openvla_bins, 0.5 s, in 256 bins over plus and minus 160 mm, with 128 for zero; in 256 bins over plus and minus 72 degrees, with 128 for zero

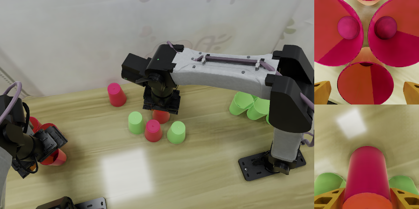R 13 11 687, 0 39 92, 98 16 -7, 45. L -308 135 613, -8 31 95, 71 -65 27, 77. Camera 713, 0 -38 -92

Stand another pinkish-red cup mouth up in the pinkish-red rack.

132 107 84 125 97 141 94 168 107 110 156 145 138 212
